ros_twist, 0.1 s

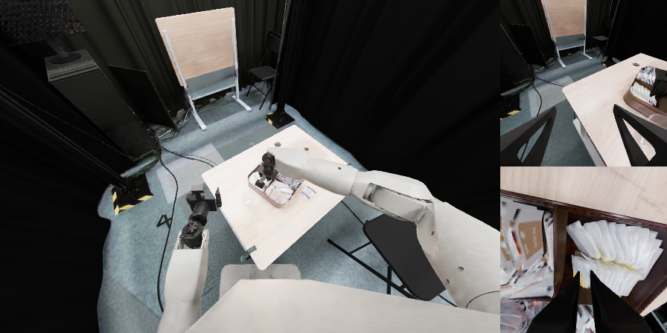R 578 -31 43, 1 1 -100, 52 86 2, 16. L 449 249 171, 93 1 -36, 2 -100 2, 89. Base. Camera 160 58 771, 57 0 -82, 0 -100 -1

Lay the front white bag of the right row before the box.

right_twist: {linear: {x: 0.000, y: 0.000, z: 0.000}, angular: {x: 0.01, y: 0.02, z: 0.00}}
right_gripper: {position: 0.009}
left_twist: {linear: {x: 0.000, y: 0.000, z: 0.000}, angular: {x: 0.00, y: 0.00, z: 0.00}}
left_gripper: {position: 0.089}
cmd_vel: {linear: {x: 0.000, y: 0.000}, angular: {z: 0.00}}
